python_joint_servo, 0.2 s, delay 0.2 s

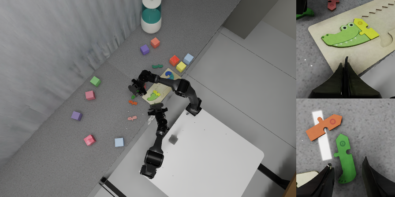R joints 17 115 -97 19 67 -65, 413 -106 34, 11 35 -93, 98 -18 5, 41. L joints -69 104 -60 77 26 -99, 237 -109 17, 63 -45 -63, -61 -79 -5, 0. Camera 80 183 1365, 17 -22 -96, -79 -61 0
right.servo_j([0.302, 2.012, -1.699, 0.333, 1.169, -1.138])
right.gripper.move(0.041)
left.servo_j([-1.212, 1.809, -1.049, 1.338, 0.452, -1.721])
left.gripper.move(0.000)

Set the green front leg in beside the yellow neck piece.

right.servo_j([0.317, 2.060, -1.710, 0.308, 1.169, -1.126])
left.servo_j([-1.213, 1.813, -1.053, 1.313, 0.460, -1.699])
